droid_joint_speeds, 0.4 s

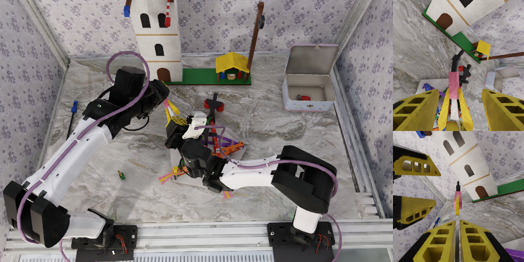R joints 64 102 51 47 42 37, 304 78 206, 92 39 -6, 30 -78 -55, 3. L joints -28 79 73 -35 -1 -61, 358 127 252, 68 -32 -66, 30 -69 65, 53. Camera -152 2 953, 49 1 -87, -1 -100 -2

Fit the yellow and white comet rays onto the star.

[0.07, -0.01, 0.05, -0.26, 0.11, -0.54, 1.00, 0.00, 0.00, 0.00, 0.00, 0.00, 0.00, 0.42]
